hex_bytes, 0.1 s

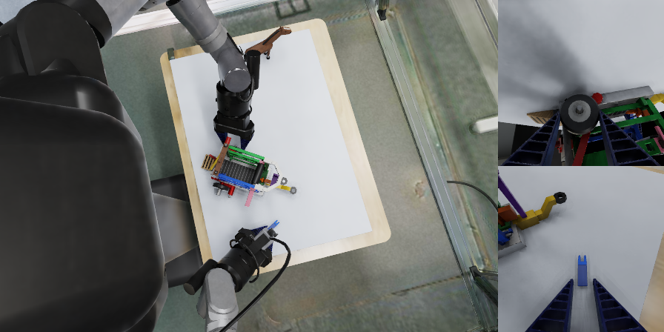R 61 984 -37, 53 67 52, 70 1 -72, 28. L -45 957 220, 0 87 -50, 94 -18 -30, 52. Camera 995, 0 99 17, 100 0 0

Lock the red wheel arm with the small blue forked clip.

8047FD801800800800C2F800800800800800800E46
